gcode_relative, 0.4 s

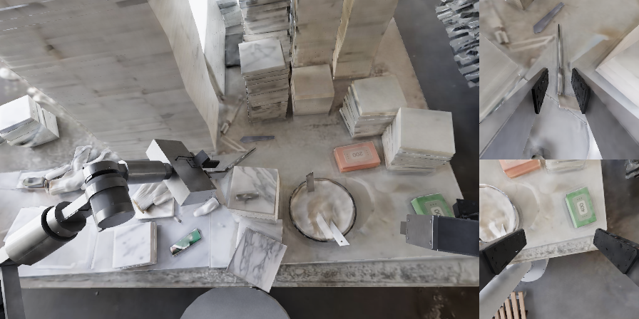R 392 -428 142, 26 1 -97, -2 -100 -1, 94. L 519 31 36, 42 -41 -81, -70 -72 0, 30. Camera 248 -172 696, 41 20 -89, 16 -98 -15

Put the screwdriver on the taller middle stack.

T2 G91 G1 X3.2 Y-3.1 Z-20.7 A0.1 B0.0 C-0.1 S22.6
